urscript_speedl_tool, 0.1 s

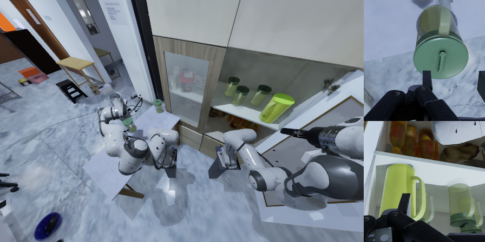R 521 443 280, 18 76 62, -96 0 28, 89. L -557 793 696, -25 93 26, -73 0 -68, 52. Camera 1104, -1 78 63, 100 1 0

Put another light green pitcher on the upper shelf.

speedl(in_tool([0.000, 0.000, 0.000, 0.00, 0.00, 0.00]), a=5) # right
rq_move(0) # right
speedl(in_tool([0.001, 0.000, 0.003, 0.02, 0.03, 0.01]), a=5) # left
rq_move(107) # left
